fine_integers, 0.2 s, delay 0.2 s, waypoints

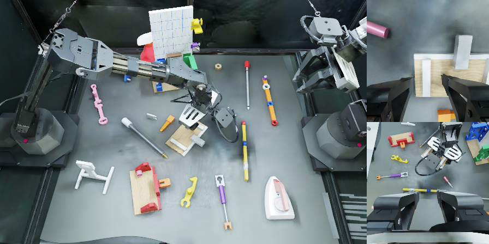R -4 -256 315, 0 60 -80, 100 0 -1, 26. L 71 -23 23, 0 1 -100, -82 58 1, 39. Camera -428 0 810, 54 2 -84, 2 -100 -1
-358,-25571,31486,-18542,-18507,-6092,2568,7092,-2269,2300,-14406,27883,240,3919

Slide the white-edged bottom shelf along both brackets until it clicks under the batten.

-413,-25500,31433,-18611,-18556,-6044,2574,7093,-2274,2287,-14335,27908,307,0
